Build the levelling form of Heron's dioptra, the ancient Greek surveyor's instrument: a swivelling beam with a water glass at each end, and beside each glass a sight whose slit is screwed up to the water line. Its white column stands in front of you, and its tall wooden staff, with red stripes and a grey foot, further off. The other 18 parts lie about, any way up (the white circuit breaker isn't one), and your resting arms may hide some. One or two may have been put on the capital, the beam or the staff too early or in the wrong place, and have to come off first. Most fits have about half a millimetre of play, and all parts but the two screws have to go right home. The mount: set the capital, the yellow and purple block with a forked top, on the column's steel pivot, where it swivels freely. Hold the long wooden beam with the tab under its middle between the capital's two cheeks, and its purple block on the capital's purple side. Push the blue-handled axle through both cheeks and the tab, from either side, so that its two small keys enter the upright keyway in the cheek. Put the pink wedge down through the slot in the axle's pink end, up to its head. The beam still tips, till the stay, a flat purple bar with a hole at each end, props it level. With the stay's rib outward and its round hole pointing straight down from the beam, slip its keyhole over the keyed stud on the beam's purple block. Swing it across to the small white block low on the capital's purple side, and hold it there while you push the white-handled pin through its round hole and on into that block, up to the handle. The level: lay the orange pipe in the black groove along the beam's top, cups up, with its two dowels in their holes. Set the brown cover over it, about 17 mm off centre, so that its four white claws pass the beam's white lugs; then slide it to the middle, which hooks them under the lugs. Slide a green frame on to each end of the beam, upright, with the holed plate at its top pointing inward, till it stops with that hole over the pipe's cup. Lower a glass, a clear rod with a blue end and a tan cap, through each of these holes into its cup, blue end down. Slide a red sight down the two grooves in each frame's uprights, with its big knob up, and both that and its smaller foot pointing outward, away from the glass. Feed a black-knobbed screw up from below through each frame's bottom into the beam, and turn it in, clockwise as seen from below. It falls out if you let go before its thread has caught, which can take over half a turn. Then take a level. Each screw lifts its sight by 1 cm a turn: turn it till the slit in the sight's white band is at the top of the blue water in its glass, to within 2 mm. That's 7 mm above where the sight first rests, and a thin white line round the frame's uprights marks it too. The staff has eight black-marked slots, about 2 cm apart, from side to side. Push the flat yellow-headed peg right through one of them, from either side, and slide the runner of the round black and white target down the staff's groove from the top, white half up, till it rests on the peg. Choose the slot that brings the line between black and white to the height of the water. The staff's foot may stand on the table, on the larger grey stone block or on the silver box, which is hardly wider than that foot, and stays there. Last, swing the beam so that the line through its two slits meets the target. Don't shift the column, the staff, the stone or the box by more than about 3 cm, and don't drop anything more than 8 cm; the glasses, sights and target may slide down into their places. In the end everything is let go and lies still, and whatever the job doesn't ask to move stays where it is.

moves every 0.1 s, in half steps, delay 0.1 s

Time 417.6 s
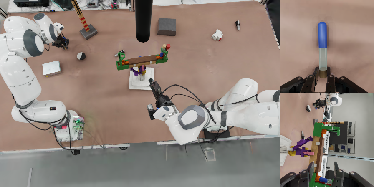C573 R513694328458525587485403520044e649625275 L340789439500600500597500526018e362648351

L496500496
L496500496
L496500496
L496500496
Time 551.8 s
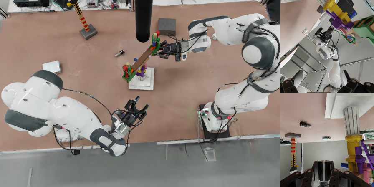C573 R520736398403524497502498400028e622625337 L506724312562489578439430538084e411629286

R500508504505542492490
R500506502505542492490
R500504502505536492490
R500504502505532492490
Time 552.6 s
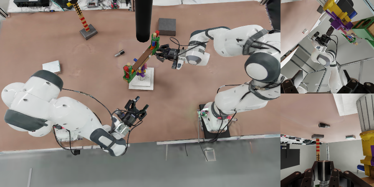C573 R520735400409526533466499406028e618621324 L506724312562489578439430538084e411629286

R496492500507500492490
R496494500506500494490
R494496502504500494490
R494496502504500496490
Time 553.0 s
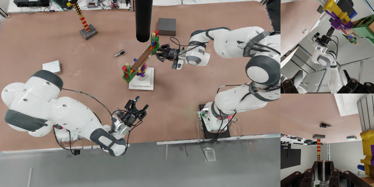C573 R520735399410527534465501406028e618621322 L506724312562489578439430538084e411629286

R494496502
R494496502
R494496502
R494496502
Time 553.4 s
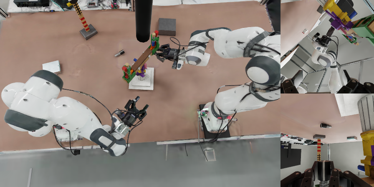C573 R520734399410527535465502407028e618621321 L506724312562489578439430538084e411629286

R494498502
R494498502
R494498502
R494498502
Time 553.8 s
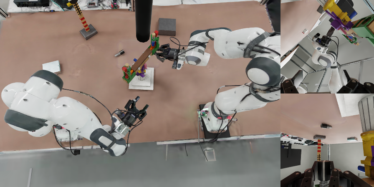C573 R520734399411528535465503407028e618621320 L506724312562489578439430538084e411629286

R494500502
R494500502
R496500502
R496500502
R496500502
R496500502
R496500502
R496500502
R496500502
R496502502
R496502502
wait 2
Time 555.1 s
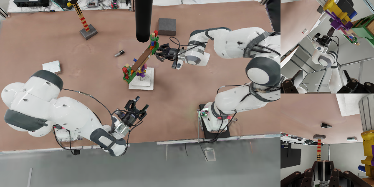C573 R520734400410528535465503407028e618621321 L506724312562489578439430538084e411629286

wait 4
R502502498500498498490
R502500498
R502500496498492498490
R502500496498488496490
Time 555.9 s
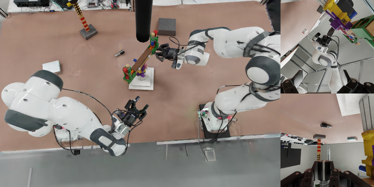C573 R519734400410527535465503406028e618621321 L506724312562489578439430538084e411629286

R500500496496482496490
R500500496494480496490
R498500494494476498490
R498500494494474500490
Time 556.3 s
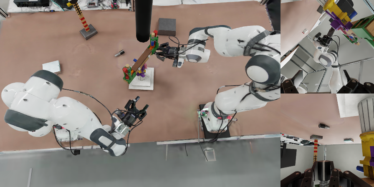C573 R520734400409529528472505404028e618621322 L506724312562489578439430538084e411629286

R498500494494470500490
R498500494494468502490
R498500494494466502490
R498500494492466501490
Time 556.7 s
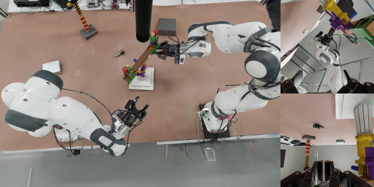C573 R520734399406531515486505401028e619622326 L506724312562489578439430538084e411629286

R498500494492466501490
R498500494492468501490
R499500492492468499490
R501500492492468499490
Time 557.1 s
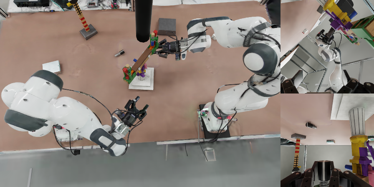C573 R519734399405531499503505400028e620624332 L506724312562489578439430538084e411629286

R501500492492466499490
R501500492492466499490
R501500492492466499490
R501500492490466499490
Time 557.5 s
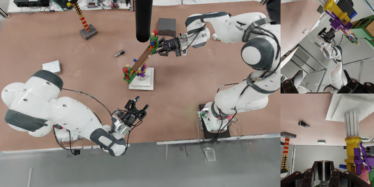C573 R519734399406531483519505402028e621626338 L506724312562489578439430538084e411629286

R501500492490466499490
R503500490490466499490
R503500492490466499490
R503498492490466499490
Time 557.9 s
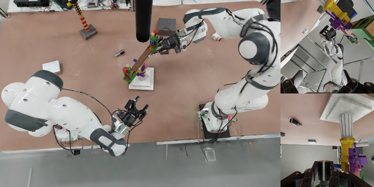C573 R519734399410531468535504406028e622629345 L506724312562489578439430538084e411629286

R503498492492466497490
R503498492492466497490
R505498492492466497490
R505498492490466495490
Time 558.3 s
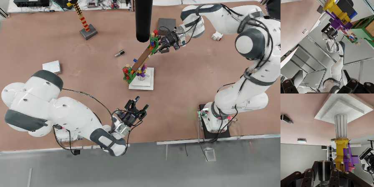C573 R519734398417531454550504413028e622634352 L506724312562489578439430538084e411629286

R503498492490466495490
R502500494492466495490
R502500494492466495490
R502500494492466495490
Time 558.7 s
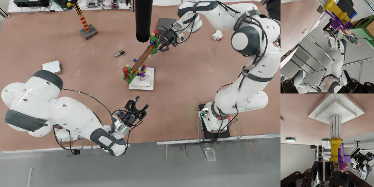C573 R520734398425530441563503422028e621639358 L506724312562489578439430538084e411629286

R504502494492464495490
R504504494490464497490
R502508494490462497490
R502512494488462499490
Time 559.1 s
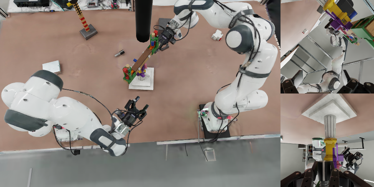C573 R520734397436529428575503434028e619646364 L506724312562489578439430538084e411629286

R502516494488464499490
R502520496488468499490
R502520496490474497490
R502520498492480495490
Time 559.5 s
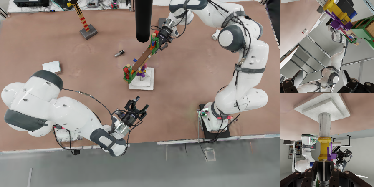C573 R520734396449523417586503449028e616656371 L506724312562489578439430538084e411629286

R504516496495488492490
R506512496497492492490
R506510496499494490490
R508508497499496490490
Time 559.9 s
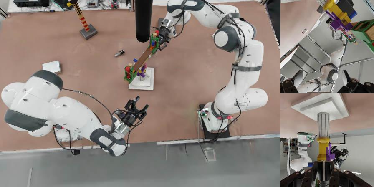C573 R520735397452521415588504452028e614661374 L506724312562489578439430538084e411629286

R508508497499496490490
R506506496499498492490
R502506496
R500504496
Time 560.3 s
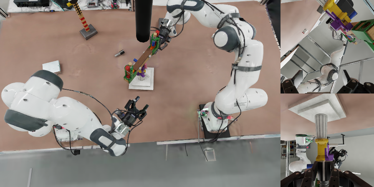C573 R521736397454523414588500453028e614661374 L506724312562489578439430538084e411629286

R500504496
R500504496
R500504496
R500504496
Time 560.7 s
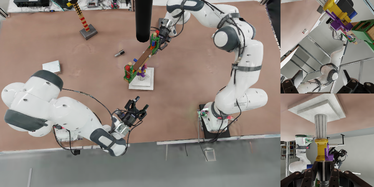C573 R521736397455523414588500453028e614661374 L506724312562489578439430538084e411629286

R500504496
R500504496
R500502498
R500502498
R500504498
R502502496502498500490
R504502494
R511502491504492502490
R517502485504486504490
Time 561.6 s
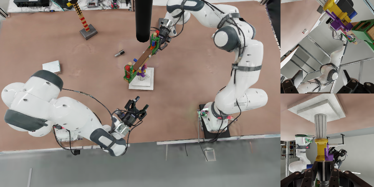C573 R521736396455523414589500454028e614661374 L506724312562489578439430538084e411629286

R523502479504482504490
R528502476504478506490
R528504474504476506490
R526504474503476508490
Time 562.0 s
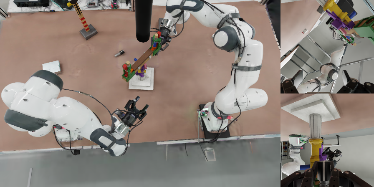C573 R524736394462523410592500461028e614662374 L506724312562489578439430538084e411629286

R522504473505476508490
R522504475506478506490
R520502473506478506490
R518502475506478506490
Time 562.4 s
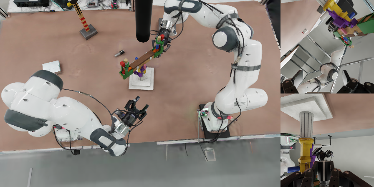C573 R528736389472523407596501472028e613663375 L506724312562489578439430538084e411629286

R516502473506478506490
R516502473504478506490
R514502473504478506490
R514504473504478506490
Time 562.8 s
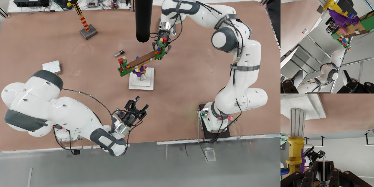C573 R532736385483524404599502483028e611663374 L506724312562489578439430538084e411629286

R512504475506478506490
R510504473506478506490
R508502472506478506490
R508502472505478508490
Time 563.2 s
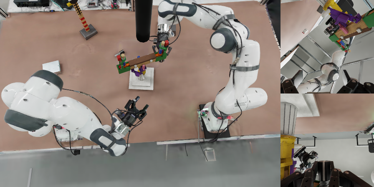C573 R534736380494525403600502495028e609663373 L506724312562489578439430538084e411629286

R506502472505480508490
R506502472506480506490
R506504472506480506490
R504502470506480506490
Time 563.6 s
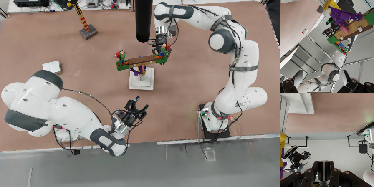C573 R536736375505526403600503506028e606663372 L506724312562489578439430538084e411629286

R502502470506478506490
R502502468506478506490
R502504468508478507490
R500504468508480507490
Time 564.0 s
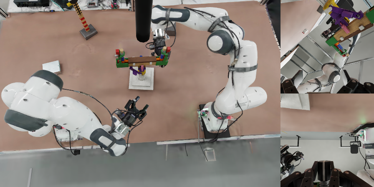C573 R537736370516526405598504517028e604662371 L506724312562489578439430538084e411629286

R500504472508482505490
R500504472508482505490
R499504478506486504490
R499504484506490504490
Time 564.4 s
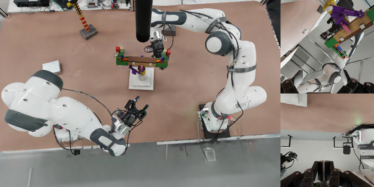C573 R537736366525527407596504527028e601662370 L506724312562489578439430538084e411629286

R499504492506496506490
R498504498506498506490
R498504500506500506490
R498504500506500506490
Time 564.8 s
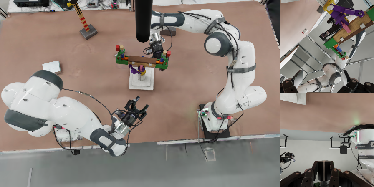C573 R537736364529527408595504531028e599662369 L506724312562489578439430538084e411629286

R498504500506500506490
R498504500506502506490
R500504500504502504490
hold
hold
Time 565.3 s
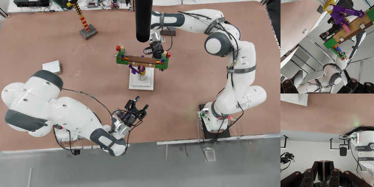C573 R537736365528530409595505531028e599661368 L506724312562489578439430538084e411629286

hold
hold
hold
hold
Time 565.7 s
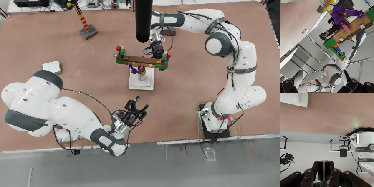C573 R537736365528531409595505531028e599660368 L506724312562489578439430538084e411629286

hold
hold
hold
hold
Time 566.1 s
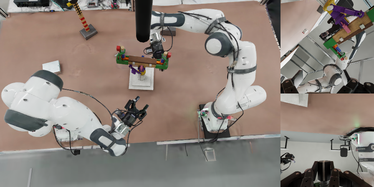C573 R537736364527530409595505530028e599660368 L506724312562489578439430538084e411629286

hold
R500498500500500500526
R500498500500500500526
R500498500500500500526
R500496500500500500519
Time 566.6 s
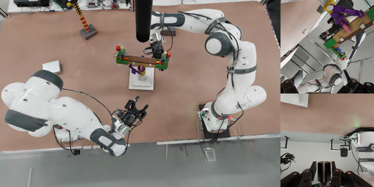C573 R537737364527530409595505530040e599660368 L506724312562489578439430538084e411629286

R500494502500500500507
R500492504
R498492504
R498492504
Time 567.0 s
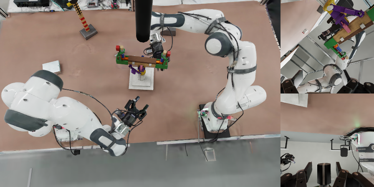C573 R537737364527530409595505530053e599660368 L506724312562489578439430538084e411629286

R498492504
R500492504
R500492502
R500494500
R502496500
R502500498498502498500
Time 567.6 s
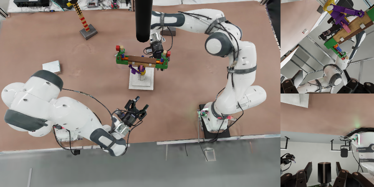C573 R537737365527531409595506530053e600660368 L506724312562489578439430538084e411629286

R502504498496512498500
R500508496496520498500
R500512496496538496500
R502516494498552496500
R507512492498566496500
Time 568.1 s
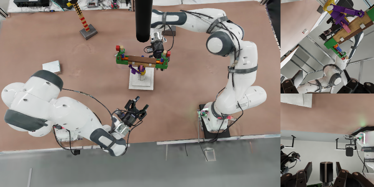C573 R535737365517528406598507520053e603658368 L506724312562489578439430538084e411629286

R511508491498574494500
R513504487498578494500
R515504483501582492500
R513506479501582492500
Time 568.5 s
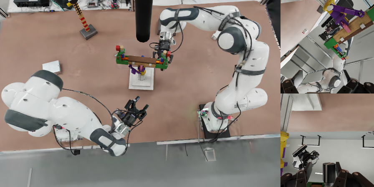C573 R533737367480524405598508482053e613649365 L506724312562489578439430538084e411629286

R514510477501582492500
R516512477502582494500
R515512479502582494500
R515512481502582494500
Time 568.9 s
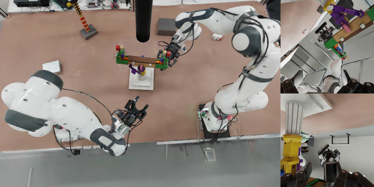C573 R532736367442521421581506442053e622636354 L506724312562489578439430538084e411629286

R515512483503582492500
R515510483503576492500
R517510483503568492500
R517510483505550490500
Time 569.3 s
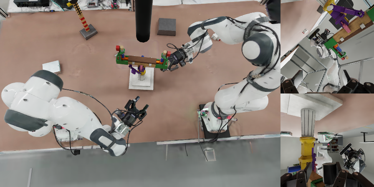C573 R532737368412518456545504411053e624626338 L506724312562489578439430538084e411629286

R517508483505534490500
R513506487505518492500
R509506491504510494500
R507506492504504496500
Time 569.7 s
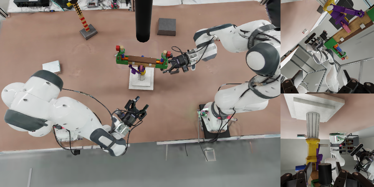C573 R533737367407520469532503405053e623622329 L506724312562489578439430538084e411629286

R504508494
R504508494
R504508494
R502506494
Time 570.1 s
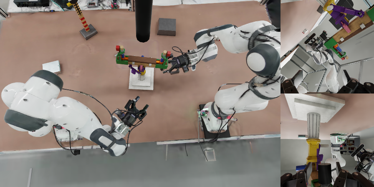C573 R534737367407521470531503405053e623622328 L506724312562489578439430538084e411629286

R502502494
R502500496
hold
hold
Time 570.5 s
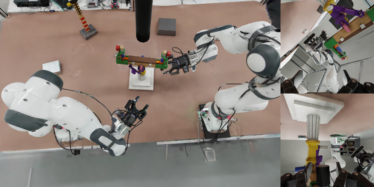C573 R534738366407522470531504405053e623622327 L506724312562489578439430538084e411629286

hold
hold
hold
hold
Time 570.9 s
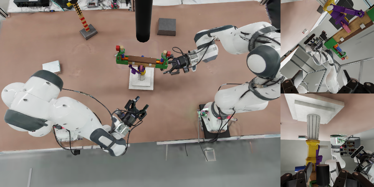C573 R534738366407522471531504405053e623621326 L506724312562489578439430538084e411629286

hold
R498500500498500500460
R498500500498500500460
R498500500498500500460
R500500500498500500462
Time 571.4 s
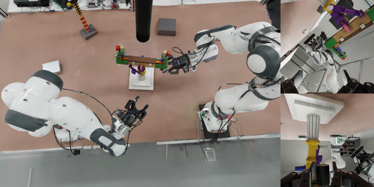C573 R534738366407522471531504405033e623621326 L506724312562489578439430538084e411629286

R500500500498500500471
R500500500498500500471
R500500500498500500471
hold
hold
